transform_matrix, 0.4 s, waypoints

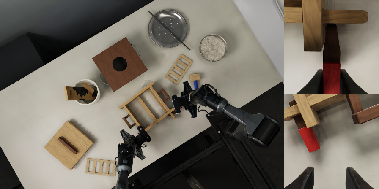R 220 -169 85, 6 15 -99, 95 -31 1, 33. L 175 128 36, 0 -13 -99, -99 -12 1, 16. Camera 247 52 1331, 8 -5 -100, -52 -86 0
right matrix: 0.301 0.951 0.063 0.220 0.940 -0.307 0.150 -0.169 0.162 0.014 -0.987 0.085; gripper: 0.033
left matrix: 0.121 -0.993 0.004 0.175 -0.984 -0.120 -0.131 0.128 0.131 0.012 -0.991 0.036; gripper: 0.016

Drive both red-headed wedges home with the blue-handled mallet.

right matrix: 0.611 0.783 0.120 0.225 0.770 -0.622 0.139 -0.192 0.183 0.008 -0.983 0.079; gripper: 0.034
left matrix: 0.122 -0.992 0.012 0.178 -0.983 -0.122 -0.137 0.108 0.137 0.005 -0.991 0.039; gripper: 0.000
